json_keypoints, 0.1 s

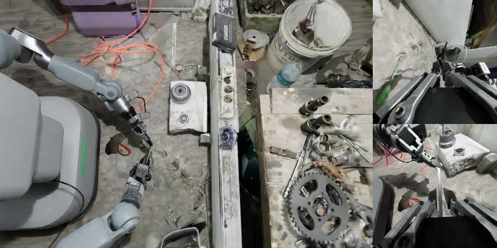R 307 -16 162, 15 76 -64, 95 -29 -13, 18. L 330 45 178, 53 -78 -34, 0 -40 92, 4. Camera 491 -115 1185, 1 24 -97, 100 -5 -1
{"right": {"points": [289.9, -106.7, 237.8, 289.2, -10.1, 164.1, 325.5, -21.3, 159.1]}, "left": {"points": [267.0, 138.0, 219.4, 330.1, 39.7, 189.4, 330.0, 49.5, 167.1]}}

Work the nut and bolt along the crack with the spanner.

{"right": {"points": [289.9, -106.6, 237.9, 297.9, -12.8, 162.9, 316.8, -18.6, 160.3]}, "left": {"points": [266.5, 137.8, 219.4, 329.8, 40.5, 187.3, 329.7, 48.6, 169.0]}}
